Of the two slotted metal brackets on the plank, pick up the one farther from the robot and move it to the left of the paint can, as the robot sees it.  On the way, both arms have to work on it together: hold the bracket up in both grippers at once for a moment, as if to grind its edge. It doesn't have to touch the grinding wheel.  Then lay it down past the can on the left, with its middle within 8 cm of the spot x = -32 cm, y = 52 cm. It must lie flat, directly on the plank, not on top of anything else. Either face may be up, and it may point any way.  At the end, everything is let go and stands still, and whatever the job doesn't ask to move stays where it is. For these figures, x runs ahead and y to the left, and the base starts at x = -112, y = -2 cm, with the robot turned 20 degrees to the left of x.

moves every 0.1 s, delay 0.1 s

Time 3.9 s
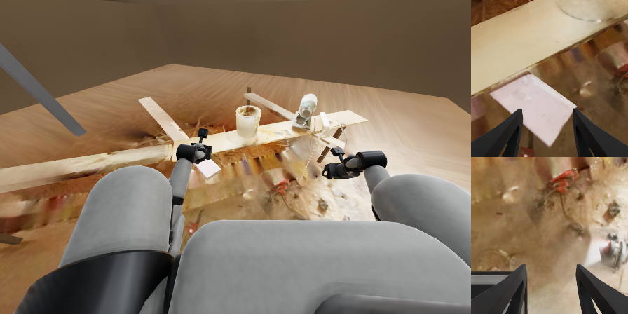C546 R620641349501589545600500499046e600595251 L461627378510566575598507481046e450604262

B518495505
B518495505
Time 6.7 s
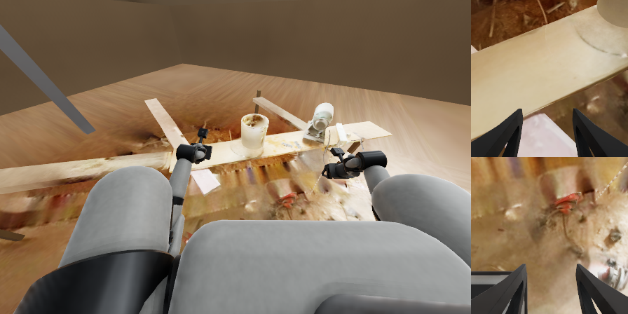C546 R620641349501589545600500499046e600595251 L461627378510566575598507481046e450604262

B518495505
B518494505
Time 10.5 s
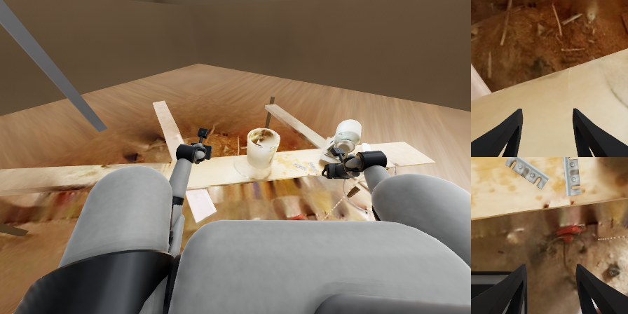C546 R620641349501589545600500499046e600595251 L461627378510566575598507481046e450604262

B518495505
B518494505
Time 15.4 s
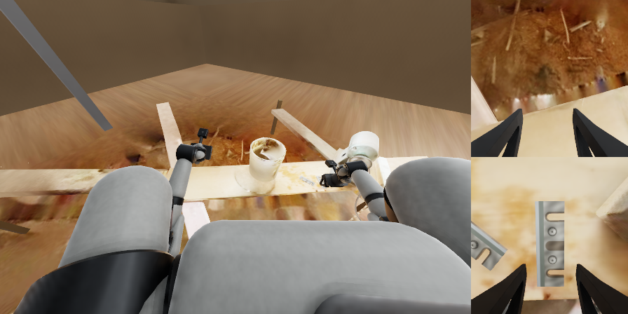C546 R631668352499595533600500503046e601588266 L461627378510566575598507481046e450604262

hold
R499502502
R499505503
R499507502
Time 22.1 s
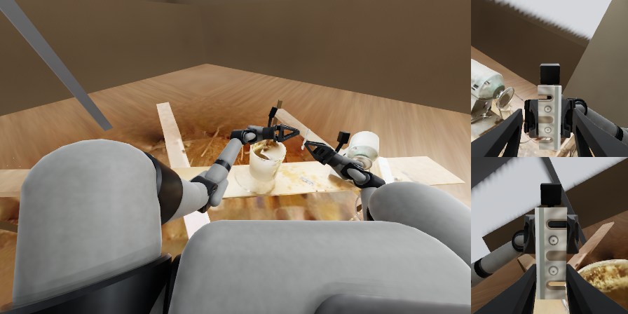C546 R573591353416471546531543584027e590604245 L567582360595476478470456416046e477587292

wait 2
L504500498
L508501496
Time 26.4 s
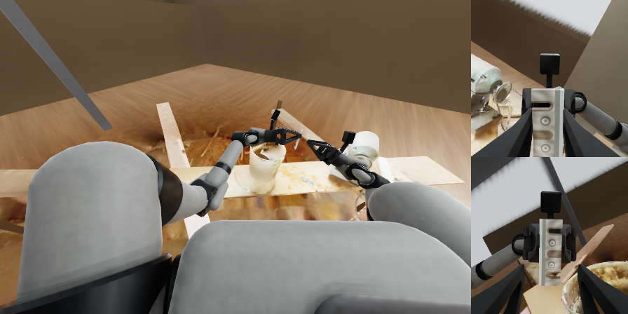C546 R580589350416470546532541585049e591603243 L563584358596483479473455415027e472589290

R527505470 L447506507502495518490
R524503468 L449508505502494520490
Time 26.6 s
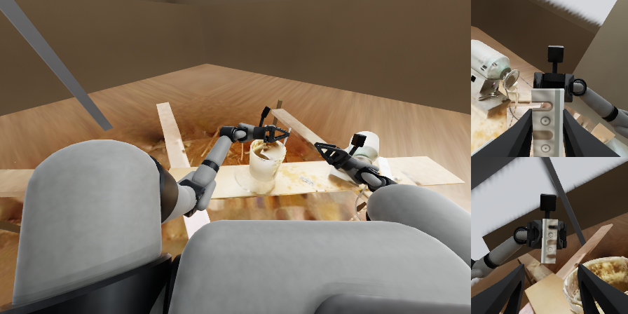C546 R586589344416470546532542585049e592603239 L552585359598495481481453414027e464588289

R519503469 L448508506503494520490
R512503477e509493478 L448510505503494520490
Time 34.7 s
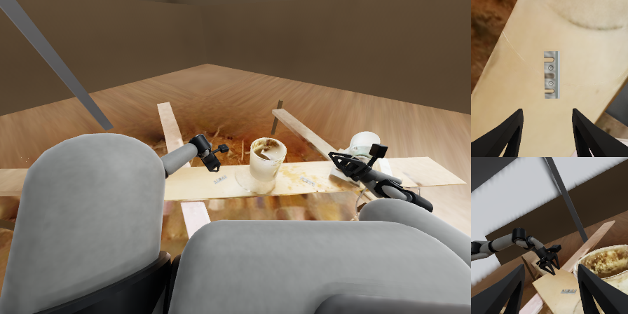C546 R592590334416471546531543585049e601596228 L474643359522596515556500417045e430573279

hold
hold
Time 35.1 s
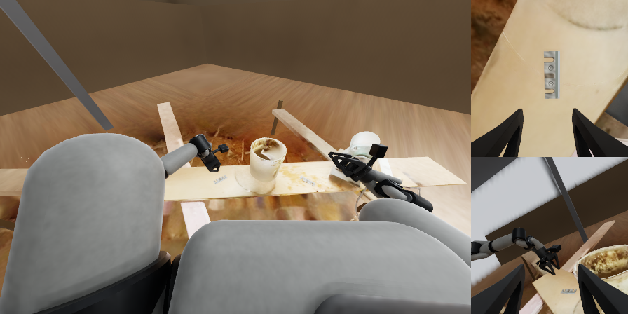C546 R592590334416471546531543585049e601596228 L474643359522596515556500417045e430573279

hold
hold
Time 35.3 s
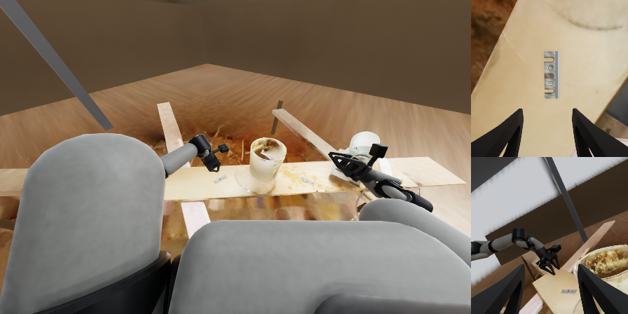C546 R592590334416471546531543585049e601596228 L474643359522596515556500417045e430573279

done
